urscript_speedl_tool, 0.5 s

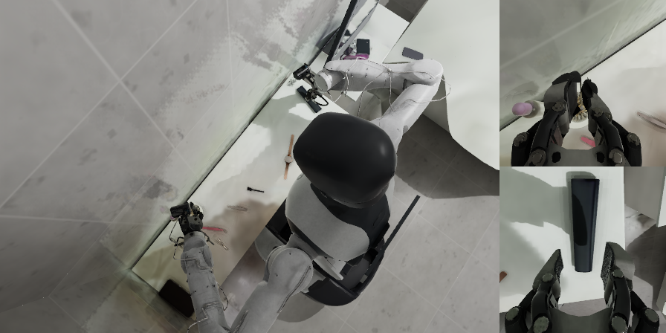R 288 1326 631, -11 98 14, 78 0 62, 52. L -236 1249 120, -24 53 82, 96 -1 28, 2. Camera 1383, 0 98 22, 100 0 0

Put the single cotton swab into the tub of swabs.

speedl(in_tool([0.000, 0.000, 0.000, 0.00, 0.00, 0.00]), a=5) # right
rq_move(144) # right
speedl(in_tool([-0.045, -0.006, 0.030, 0.00, 0.00, 0.00]), a=5) # left
rq_move(255) # left
